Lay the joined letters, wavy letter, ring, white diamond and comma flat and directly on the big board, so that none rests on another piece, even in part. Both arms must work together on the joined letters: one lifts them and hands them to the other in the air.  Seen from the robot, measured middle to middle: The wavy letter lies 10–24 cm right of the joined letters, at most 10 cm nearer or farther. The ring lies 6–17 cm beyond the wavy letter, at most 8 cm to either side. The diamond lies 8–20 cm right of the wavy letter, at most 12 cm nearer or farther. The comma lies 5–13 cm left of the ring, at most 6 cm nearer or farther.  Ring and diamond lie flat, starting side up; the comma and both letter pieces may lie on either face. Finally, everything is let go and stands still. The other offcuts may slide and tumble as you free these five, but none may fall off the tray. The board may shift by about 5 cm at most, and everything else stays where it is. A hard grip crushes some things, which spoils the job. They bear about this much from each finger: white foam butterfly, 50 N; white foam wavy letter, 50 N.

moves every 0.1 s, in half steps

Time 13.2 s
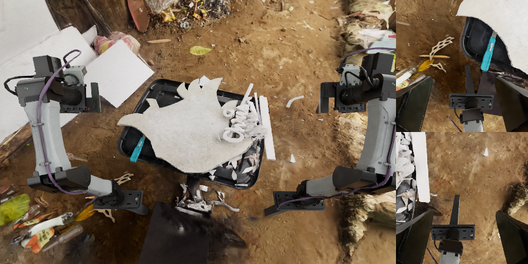C564 R616666349502587549600498500087 L392666357501587549600500499087

R476514501498488500500
R450528499496478498500
R429540498496468498493
R423536496500464498493
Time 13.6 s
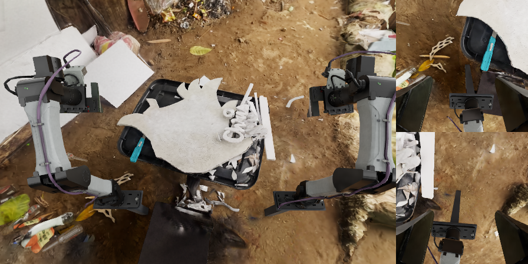C564 R608673350495590543599499512083 L392666357501587549600500499087

R427526496504464498492
R427524498506464497500
R427526498504464498495
R427530498502464498500
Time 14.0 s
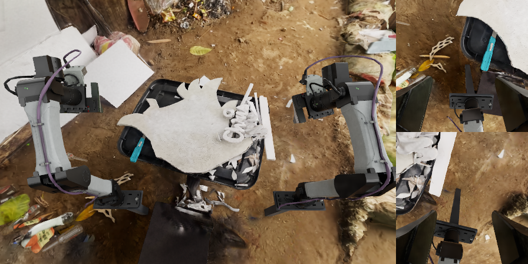C564 R595680349488591539595499531076 L392666357501587549600500499087

R428530500502464498494
R428530500502464498500
R428532500502464500494
R428536500500462500500
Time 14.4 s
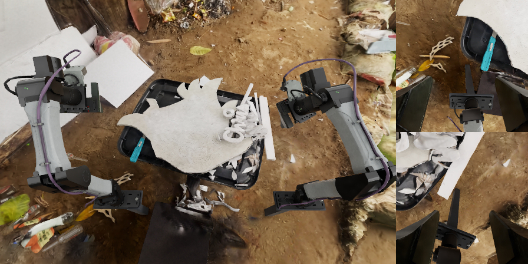C564 R583686349481592535588499548069 L392666357501587549600500499087

R426540502498462500494
R422544502498462500500
R420546503496460500494
R420548501494460501500
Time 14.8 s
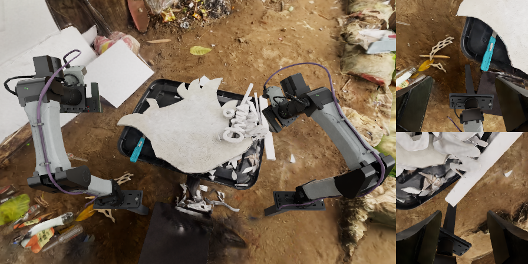C564 R572692349477593530577499564062 L392666357501587549600500499087

R420546501494460503495
R417548499494460503500
R417548497492460503494
R417546497492460503500
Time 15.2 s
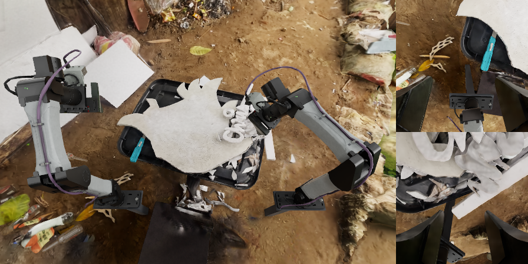C564 R561699349472593523565500576057 L392666357501587549600500499087

R421546496492460501494
R421542496494460503500
R427532498496464504500
R434522499497466506500
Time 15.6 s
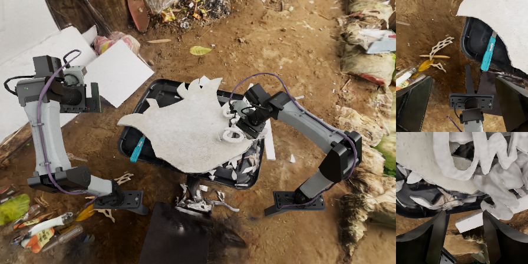C564 R549708349471595512548504587051 L392666357501587549600500499087

R442512502499472506500
R446508504499474506500
R454506501498478504495
R460506498498480504495
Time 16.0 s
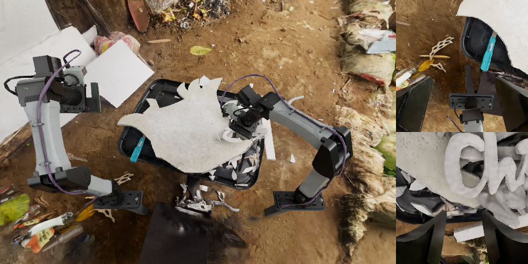C564 R543711349469595509539504592048 L392666357500587549600500499087

R468504497496484504500
R470502497496486504500
R472500497496486504500
R471500495496486504500
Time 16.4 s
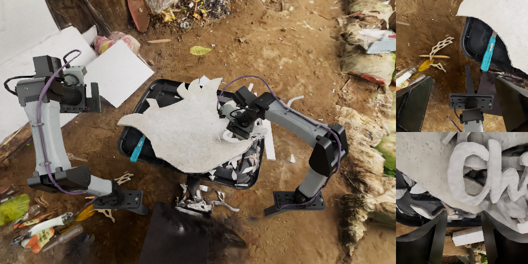C564 R540713350469595507535505594047 L392666357500587549600500499087

R471502495496486504500
R473502495496486504500
R473502495496488504500
R473500495496488504500
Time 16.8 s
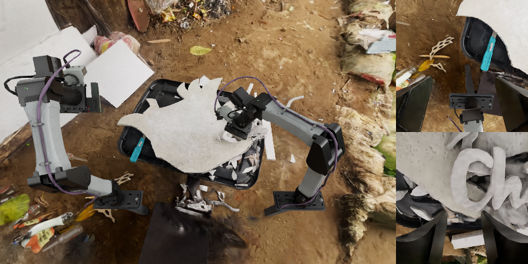C564 R538714349469595505531506595047 L392666357500587549600500499087

R477498496498490504500
R481496496498492504500
R485494496498494504500
R487496495496494502500
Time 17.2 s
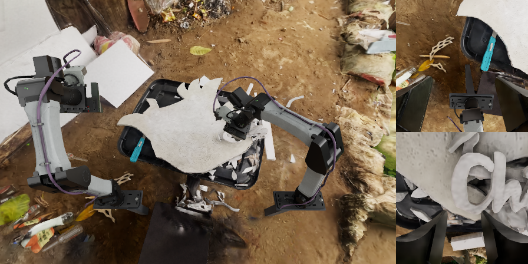C564 R537714350468595505530505595047 L392666357500587549600500499087

R487496495496494502500
R487496495496494502500
R491496493496494502500
R497498490
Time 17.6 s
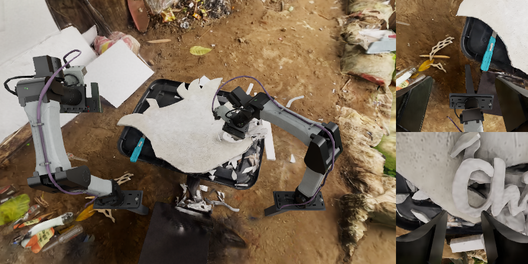C564 R535714350466594504528506596047 L392666357500587549600500499087

R501500492
R502500496
R504500496
R504500496
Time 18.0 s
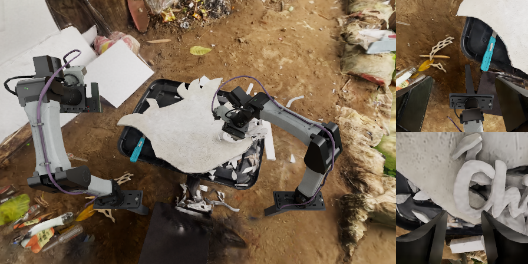C564 R535714350466594503527506596047 L392666357500587549600500499087

R504502496
R504502496
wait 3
R497526494
R491552491
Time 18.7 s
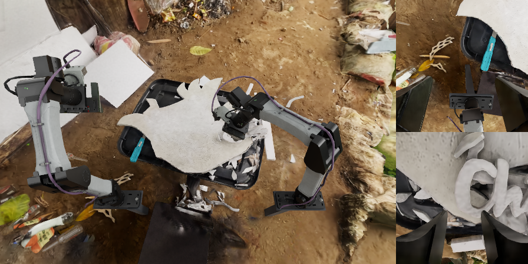C564 R535715349467594502526507596047 L392666357500587549600500499087

R487578491
R482588498
R481562510 L526512501498498496500
R486534516506504503500 L551522505493494495500
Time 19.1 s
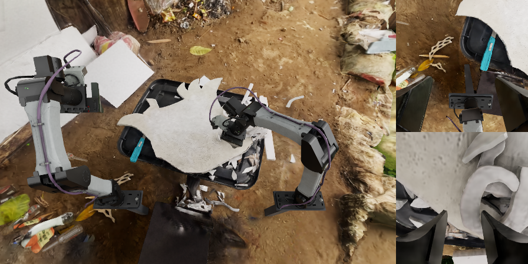C564 R534725345469595498524510596047 L393666357501587548600499500087

R488512517507506505500 L571532506491490491500
R491506513504506504500 L577530508493486491500
R495506511504506504500 L572532510493480491500
R495508511504506502500 L570532511493478493500
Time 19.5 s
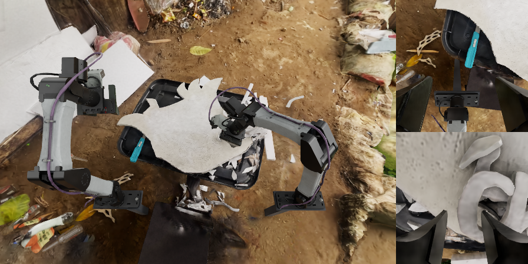C564 R533726347467595500525508597047 L407672357505591542600494500087

R497508508 L570532513493478493500
R500508504 L570536515493478491500
R504506502500502498460 L570538517491478491500
R506506501500502498460 L572540516491478491500
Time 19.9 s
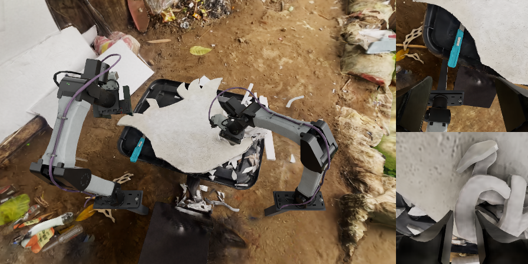C564 R532726347466594502526508596026 L420677358507592538599490506087

R504480502504500498478 L574538516491478491500
R504456502508498495485 L574538516491480491500
R504434502510498495485 L574538516491480491500
R502412504514496497485 L574540514491480493500
